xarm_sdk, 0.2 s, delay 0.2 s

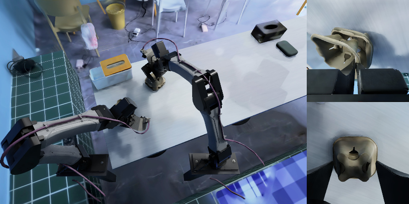R 473 -31 67, 40 38 -83, 70 -71 2, 86. L 215 135 79, 44 -20 -88, -86 21 -47, 2. Camera -142 -7 858, 49 -2 -87, -1 -100 1
right.set_servo_cartesian([472.7, -31.3, 67.5, 179.0, -33.8, 45.2])
right.set_gripper_position(845)
left.set_servo_cartesian([214.6, 135.1, 79.2, -151.6, -4.5, -106.2])
left.set_gripper_position(20)

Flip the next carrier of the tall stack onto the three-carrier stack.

right.set_servo_cartesian([471.9, -31.9, 63.2, 179.4, -33.3, 45.0])
right.set_gripper_position(849)
left.set_servo_cartesian([209.6, 143.0, 63.0, -153.5, -2.8, -106.1])
left.set_gripper_position(0)
